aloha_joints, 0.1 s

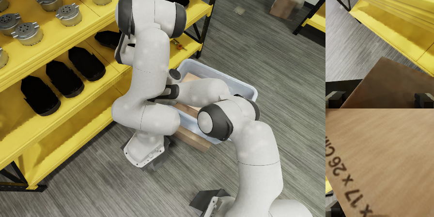R joints 53 64 22 -86 15 161 31, 212 454 390, -26 39 -88, 82 -39 -41, 76. L joints 28 33 22 -140 12 149 -46, 202 588 408, -46 -6 -89, 68 62 -39, 76. Camera -146 26 1377, 31 29 -91, 68 -73 0
[0.490, 0.568, 0.391, -2.435, 0.212, 2.592, -0.811, 0.97, 0.926, 1.111, 0.391, -1.501, 0.254, 2.810, 0.546, 0.97]

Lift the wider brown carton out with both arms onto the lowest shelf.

[0.571, 0.603, 0.347, -2.506, 0.120, 2.730, -0.816, 0.96, 0.915, 1.183, 0.433, -1.436, 0.216, 2.851, 0.411, 0.97]
